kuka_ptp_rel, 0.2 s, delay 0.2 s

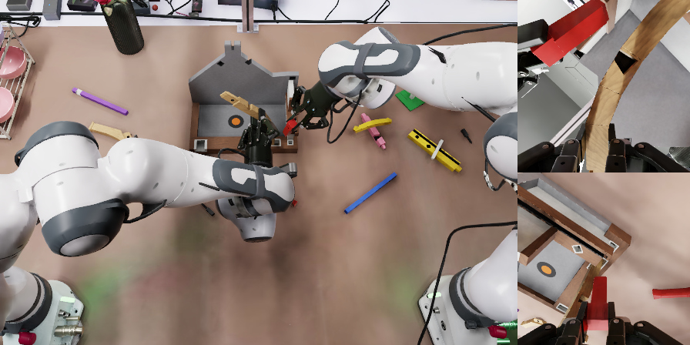R joints 29 17 4 -122 50 140 47, 465 -119 154, -11 54 -83, -81 -53 -24, 23. L joints -71 39 1 -109 109 102 -15, 470 -18 183, 100 -1 0, 1 71 -70, 25. Camera -188 0 1147, 45 -2 -89, -1 -100 1

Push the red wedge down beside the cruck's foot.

R: PTP_REL {A1 1.48, A2 1.08, A3 -0.40, A4 0.19, A5 0.09, A6 2.56, A7 8.48}
R: GRIP(0.0)
L: GRIP(0.0)
